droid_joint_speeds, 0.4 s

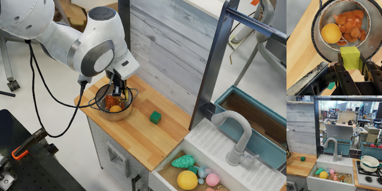R joints 26 54 -13 -100 11 157 58, 635 136 249, 7 -7 -100, 76 65 1, 28. Camera 255 -349 1078, 41 42 -81, 71 -70 0

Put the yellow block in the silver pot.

[-0.03, 0.11, 0.03, 0.07, 0.02, 0.04, -0.02, 1.00]
